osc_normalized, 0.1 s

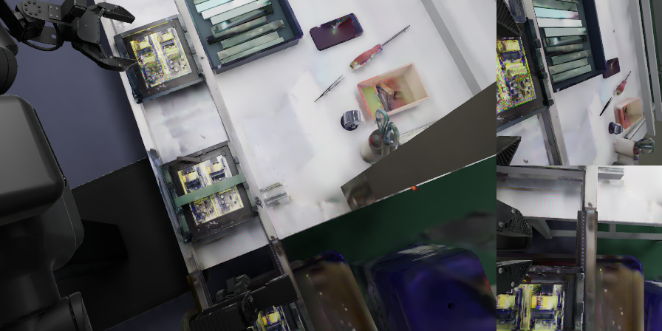R 287 -310 155, 20 4 -98, 2 -100 -3, 31. L 266 334 202, 78 -20 -59, -27 -96 -4, 108. Camera 323 -213 1076, 8 19 -98, 93 -38 0

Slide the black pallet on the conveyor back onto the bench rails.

[-0.027, -0.050, -0.021, -0.015, 0.074, -0.015, 0.45, 0.000, 0.000, 0.000, 0.000, 0.000, 0.000, -1.00]
